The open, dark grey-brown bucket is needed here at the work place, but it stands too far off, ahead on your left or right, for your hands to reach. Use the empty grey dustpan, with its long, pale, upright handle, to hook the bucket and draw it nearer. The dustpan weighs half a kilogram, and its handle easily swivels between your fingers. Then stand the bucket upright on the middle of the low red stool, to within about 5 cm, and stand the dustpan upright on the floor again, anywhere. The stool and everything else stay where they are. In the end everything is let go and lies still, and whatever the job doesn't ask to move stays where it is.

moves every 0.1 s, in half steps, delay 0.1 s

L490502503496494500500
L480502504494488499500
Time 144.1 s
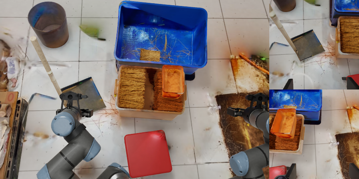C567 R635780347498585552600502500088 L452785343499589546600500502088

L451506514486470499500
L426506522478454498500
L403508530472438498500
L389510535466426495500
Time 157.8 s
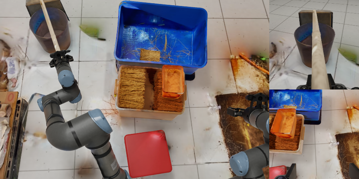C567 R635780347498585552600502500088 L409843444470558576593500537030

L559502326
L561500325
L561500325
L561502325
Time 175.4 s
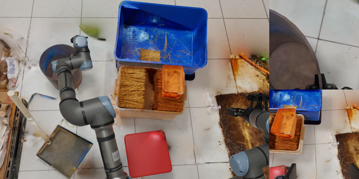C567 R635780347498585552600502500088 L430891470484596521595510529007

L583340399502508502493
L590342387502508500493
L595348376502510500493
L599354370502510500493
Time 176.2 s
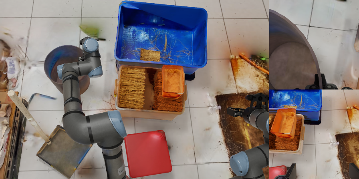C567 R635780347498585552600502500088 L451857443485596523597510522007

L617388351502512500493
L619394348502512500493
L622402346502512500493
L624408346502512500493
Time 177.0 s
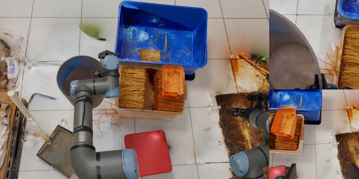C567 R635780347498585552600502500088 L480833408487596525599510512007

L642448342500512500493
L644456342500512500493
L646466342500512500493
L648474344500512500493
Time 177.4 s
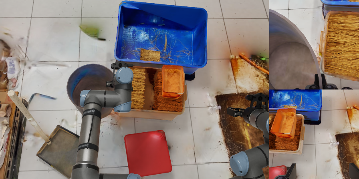C567 R635780347498585552600502500088 L497827389488596526599510507007

L650484344500512500493
L650490346500512500493
L652500346500512500493
L652506348500512500493
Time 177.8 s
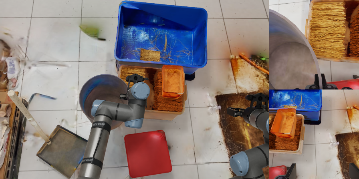C567 R635780347498585552600502500088 L515824371490596526599510502007

L654514349500512500493
L653520351500512500493
L655526351500512500493
L655532353500512500493
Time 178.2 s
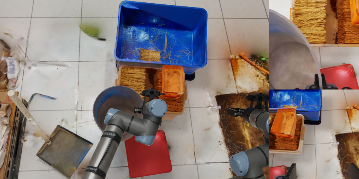C567 R635780347498585552600502500088 L534826353491596526599510497007

L653540355500512500493
L653546355500512500493
L651560358500512502493
L651568360500512502493
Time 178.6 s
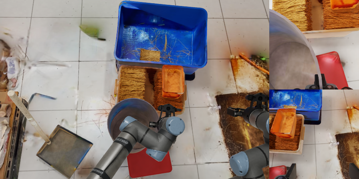C567 R635780347498585552600502500088 L552830336492596526599510492007

L638586371500510500493
L627600382500510500493
L600612406500508500493
L577618426
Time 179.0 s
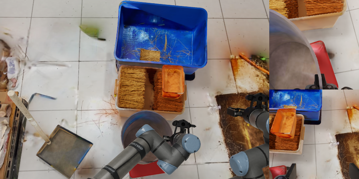C567 R635780347498585552600502500088 L569840321493596527599510488007

L550610452
L531598469
L516574481
L507554491
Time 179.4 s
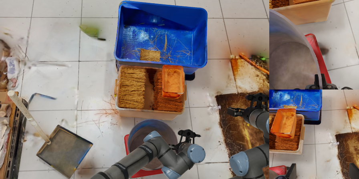C567 R635780347498585552600502500088 L577853314493596527598511486007

L503534494
L500520496
L500510498
L500504498
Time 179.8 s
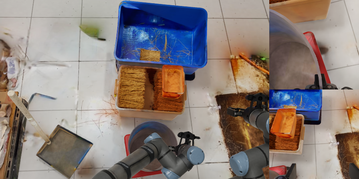C567 R635780347498585552600502500088 L577858314493596527598511486007

hold
hold
hold
hold
L500498500500500500538
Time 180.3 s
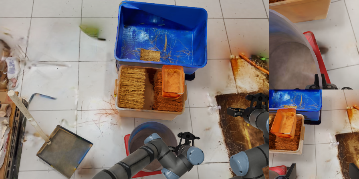C567 R635780347498585552600502500088 L577859313493596527598511486007

L500498500500500500538
L500498500500500500538
L500496500500500500538
L501484494500500500528
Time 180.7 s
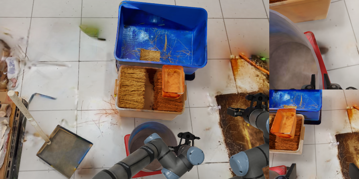C567 R635780347498585552600502500088 L577859313493596527598511486025

L503470492500500500512
L506434482
L508400475
L509372467
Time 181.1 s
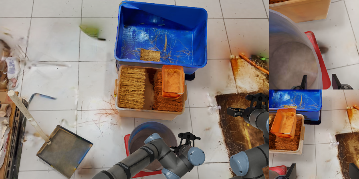C567 R635780347498585552600502500088 L578856312493596527598511486045

L509354461
L509368465
L507388468
L504424478
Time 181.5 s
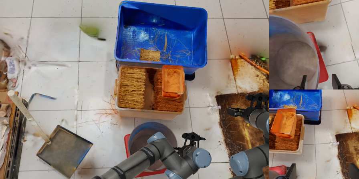C567 R635780347498585552600502500088 L579840308493596527598511486045

L503452486
L503474492
L502486496
L500492498
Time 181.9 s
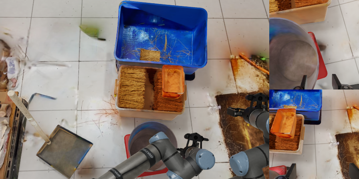C567 R635780347498585552600502500088 L579833306493596527598511486045

L500494500
hold
hold
hold
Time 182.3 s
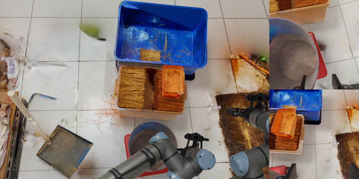C567 R635780347498585552600502500088 L579832306493596527598511486045

hold
hold
hold
hold
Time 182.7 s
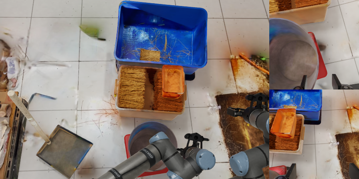C567 R635780347498585552600502500088 L579832306493596527598511486045

hold
hold
hold
hold
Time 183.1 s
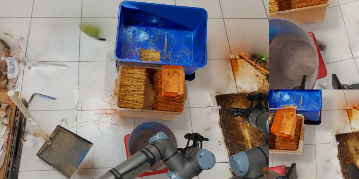C567 R635780347498585552600502500088 L579832306493596527598511486045

hold
hold
hold
hold
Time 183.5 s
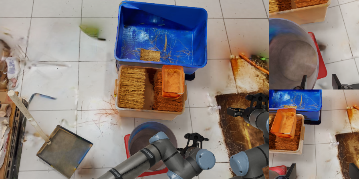C567 R635780347498585552600502500088 L579832306493596527598511486045

done
